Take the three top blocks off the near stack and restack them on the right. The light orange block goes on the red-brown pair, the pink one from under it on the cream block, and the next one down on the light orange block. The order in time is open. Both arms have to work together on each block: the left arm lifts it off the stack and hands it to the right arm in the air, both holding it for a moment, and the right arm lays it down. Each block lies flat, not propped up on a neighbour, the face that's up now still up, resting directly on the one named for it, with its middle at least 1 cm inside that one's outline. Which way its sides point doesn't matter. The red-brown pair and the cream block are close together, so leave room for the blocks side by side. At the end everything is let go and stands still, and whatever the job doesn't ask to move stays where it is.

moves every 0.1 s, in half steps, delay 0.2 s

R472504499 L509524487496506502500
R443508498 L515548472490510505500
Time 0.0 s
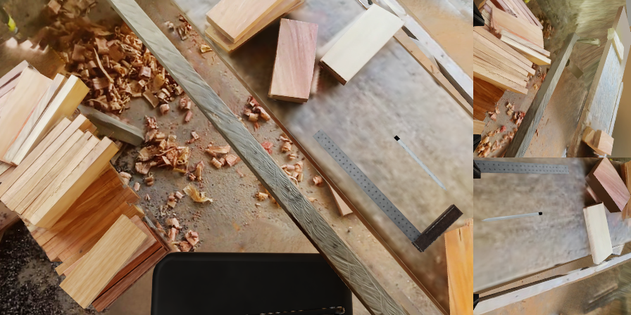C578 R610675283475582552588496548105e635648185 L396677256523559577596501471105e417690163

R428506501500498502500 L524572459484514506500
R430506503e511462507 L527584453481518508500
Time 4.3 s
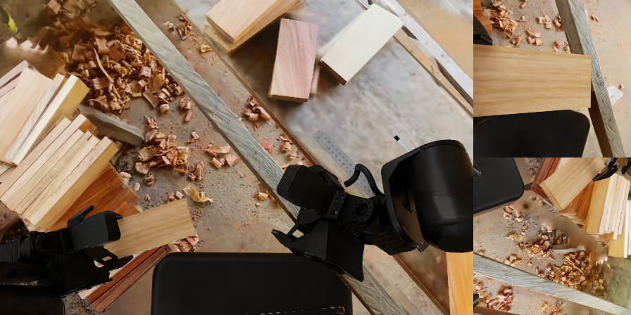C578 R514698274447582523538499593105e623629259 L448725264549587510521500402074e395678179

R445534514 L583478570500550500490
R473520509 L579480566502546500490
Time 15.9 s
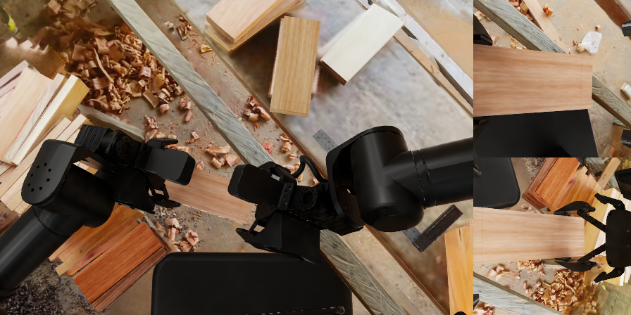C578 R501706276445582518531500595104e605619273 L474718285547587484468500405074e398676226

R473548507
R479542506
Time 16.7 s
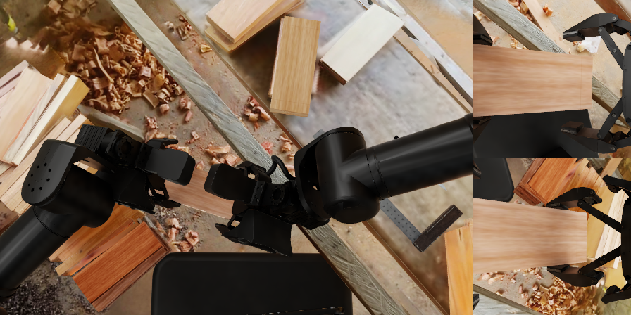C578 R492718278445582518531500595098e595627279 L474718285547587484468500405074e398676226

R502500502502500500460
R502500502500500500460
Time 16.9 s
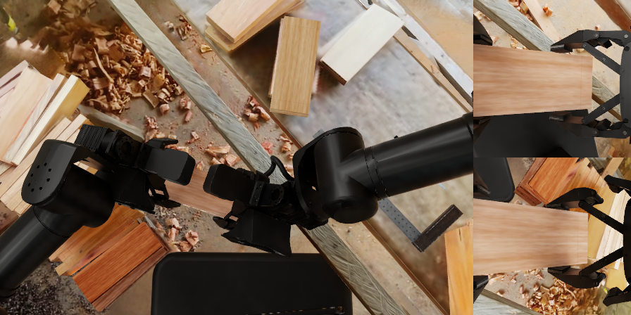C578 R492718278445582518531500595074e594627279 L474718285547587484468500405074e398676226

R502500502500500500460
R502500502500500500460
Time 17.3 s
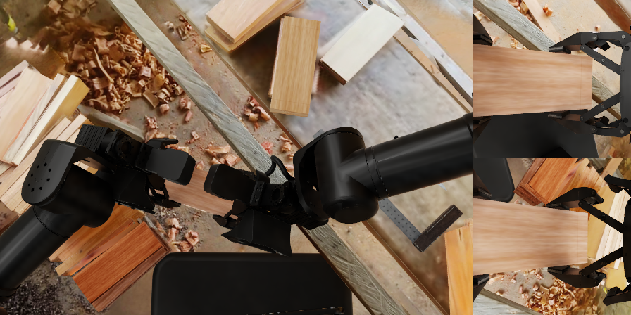C578 R492718278445582518531500595074e595627279 L474718285547587484468500405074e398676226

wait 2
L500500500500500500532
L500500500500500500532
L492488501500500500527
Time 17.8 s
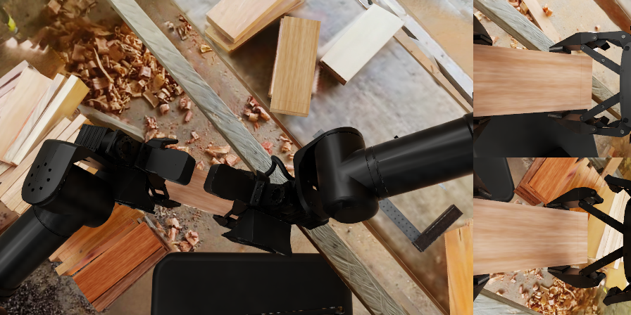C578 R493718278445582518531500595074e595627279 L474718285547587484468500405077e398676226

L486476503500500500510
L473454511
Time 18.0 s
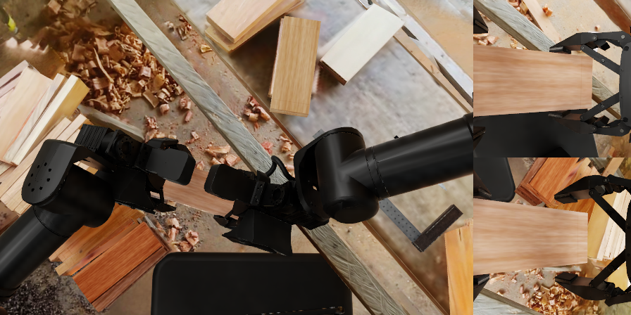C578 R493718278446582517531500595074e595627279 L474717285547586484468500405103e397675226

L465440514e475458507
R514478517500506500490 L441450494502488500500e453446471
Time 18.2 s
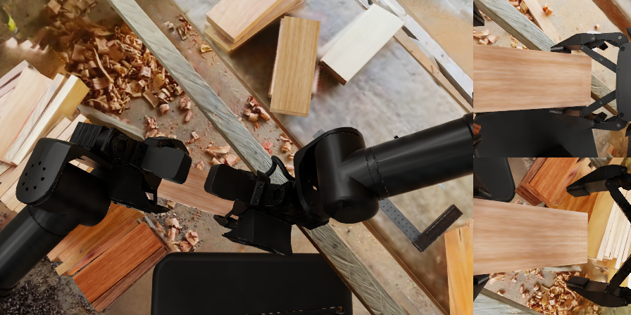C578 R493718278446582518531500595074e595627279 L471714285547586483468499405105e396673226

R529458531500512500490 L423468470502480502500
R541438546502522500490 L417508438500470502500
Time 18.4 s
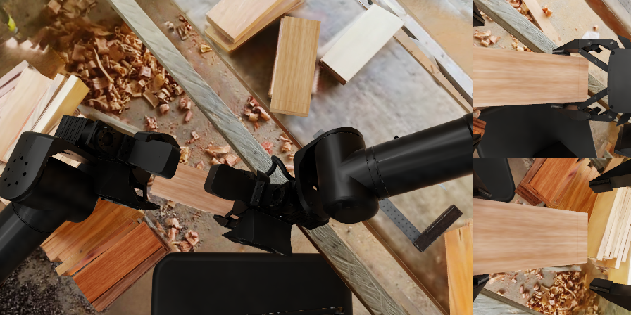C578 R494717279446582518532501595074e596626278 L466708285548586485471500404105e391668223

R547430552502530500490 L422538421500460500500
R556422563502538502490 L423554409498458502500
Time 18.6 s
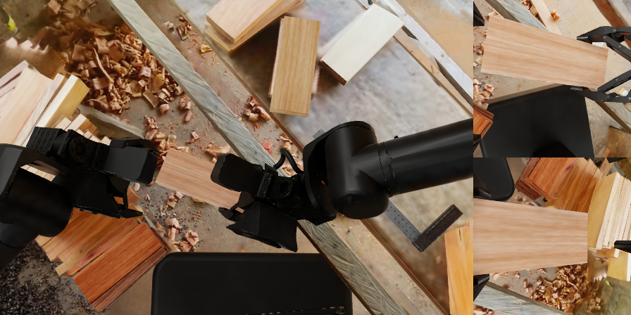C578 R498712283448583522540501592074e601622276 L457708280550586492482501402105e385660213

R565418570502542502490 L421554409498460502500
R579432583504544502490 L420556407496462502500
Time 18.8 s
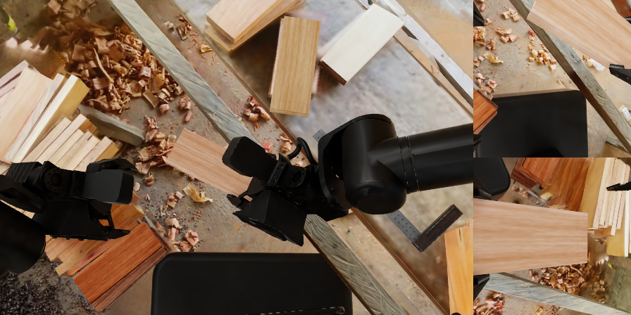C578 R504705289452583529552501585074e606619272 L449713272551586500499501400105e379644201

R585448590504544502490 L418560404494460503500
R594472595500546500490 L420564399494458501500e525394489
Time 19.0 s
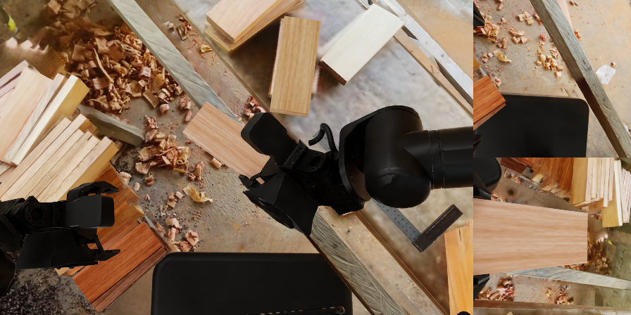C578 R512697297457582537565500576074e613617267 L441718264550586509513502401105e378624196

R596488599500548500490 L418562402494458501500e519434490
R598498599502548500490 L416564404494456501500
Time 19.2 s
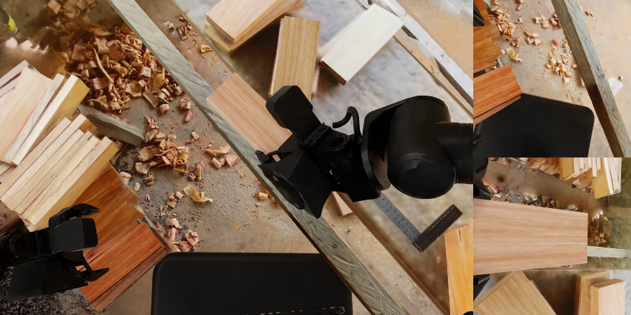C578 R521694307463582543577500564074e617617263 L433724255549586516528502404105e381612195

R598500595500548500490 L418564406496456500500
R600502595500548500490 L443572427496462502500
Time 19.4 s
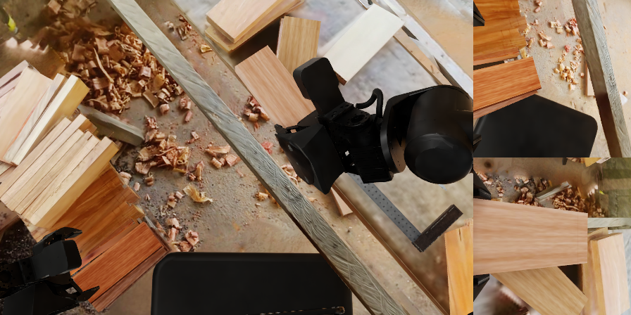C578 R531694317472582550587500550074e620617260 L425730246546586523542501409105e382608193

R598500597500548500490e509518493 L465580453496468502500
R598504593500546500490 L499570486498482498500
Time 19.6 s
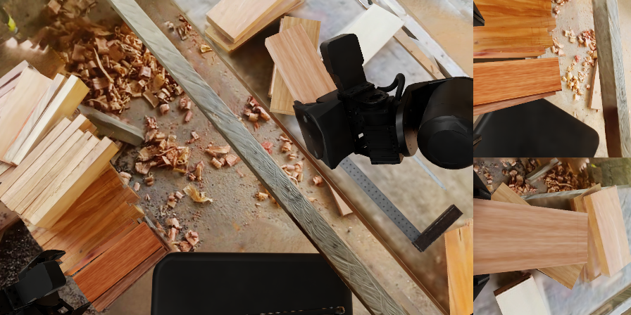C578 R541693327481582554594500534074e622619258 L418737238541587529555501417105e381610192

R594504591500544500490 L511558505498492500500
R584522580500528500490 L509528511
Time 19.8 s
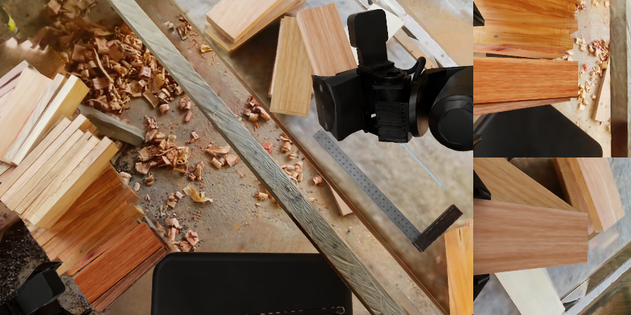C578 R551693337490582556598500518074e622620258 L418744236540586531561500421105e380616192

R571536571500512500490 L503508506
R548562539 L496502502
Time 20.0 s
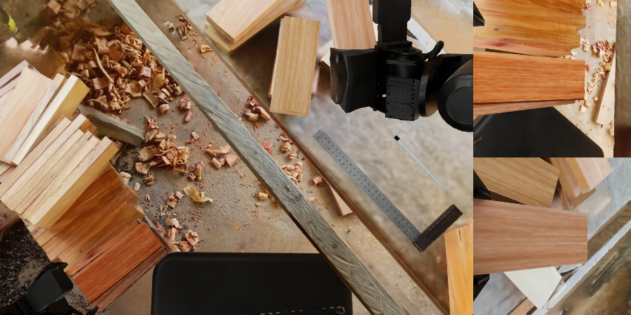C578 R559694346496582558600500507074e622621259 L419748237540586531562500422105e379620192

R524574518
R506574501
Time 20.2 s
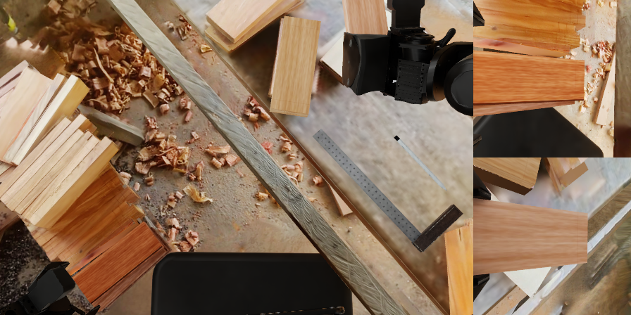C578 R565699351498581558600500504074e621622261 L419748237539586531562500422105e379620192

R504564498
R502544496
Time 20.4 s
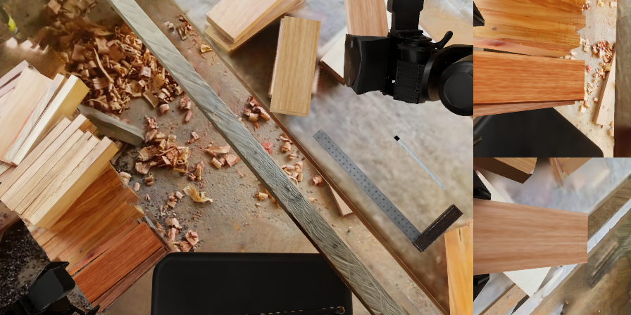C578 R566706351498582557600500504074e620624262 L419748238539586531562500422105e379620192

R502532496
R500516498
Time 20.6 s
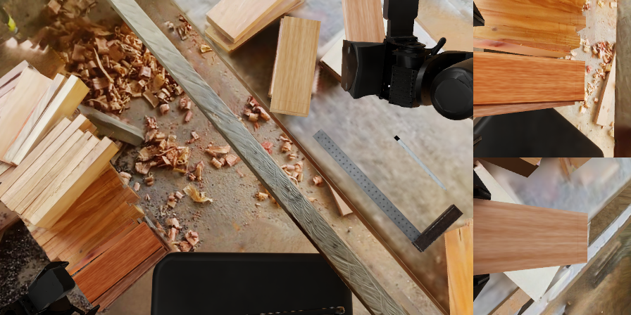C578 R566711351498582557600500504074e619626263 L419748238539587531562500422105e379620192

R500508498
R500506496
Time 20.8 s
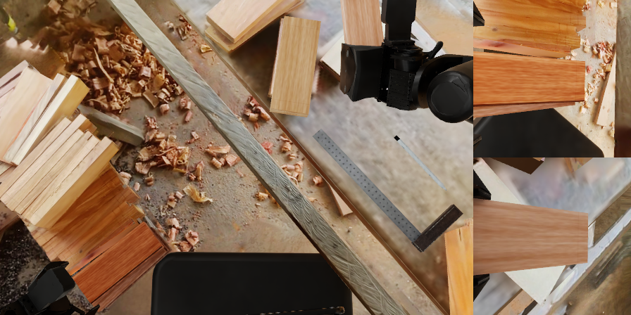C578 R566712352498582557600500504074e619627263 L419748238539587531562500422105e379620192

R500506496
R500506496
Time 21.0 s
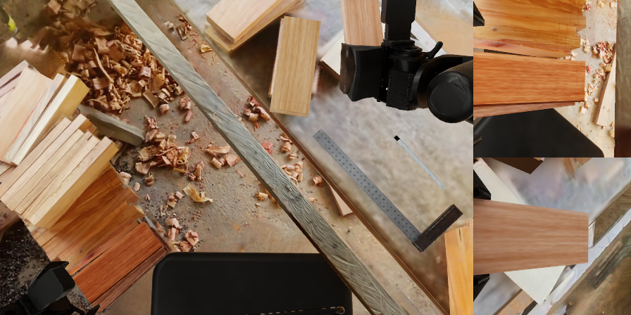C578 R566712352498582557600500504074e619627263 L419748238539587531562500422105e379620192

R500506496
R500506496
R500506496
R500506496500498500531 L507518507
R500504496500498500531 L514538515500502500500
R502504496498500500527 L518542516
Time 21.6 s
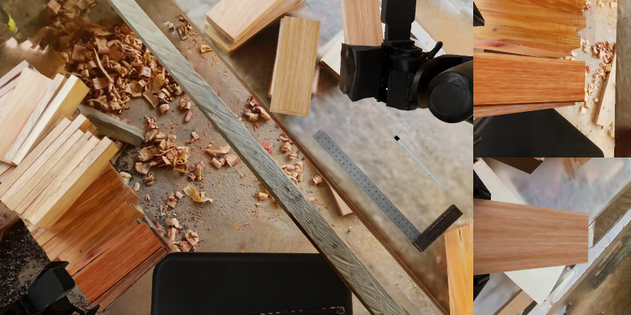C578 R566712352497582558600500505076e619627263 L419750238539587531562500422105e378623192

R502500500500500500511 L516538515
R501482490 L515532511
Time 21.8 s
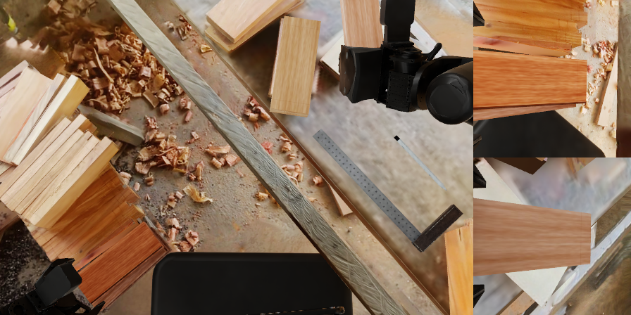C578 R566713351497582557600500505102e619627263 L421754240539587531562500421105e378628192

R502464476 L513526511
R501444466 L509520507
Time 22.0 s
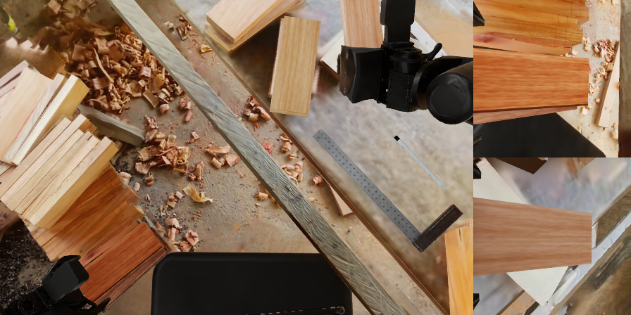C578 R566712350498582557600499505104e620627262 L423758241539587531562500421105e378632192

R498432462 L505514506
R497436466 L502508504500502500460
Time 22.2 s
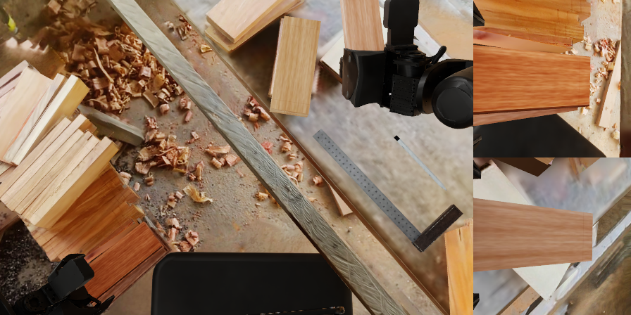C578 R567708346498582557600499505104e622625259 L424760242539587531562500421105e378635192

R497444472 L500502502500502500460
R498468484 L500500502500500500460
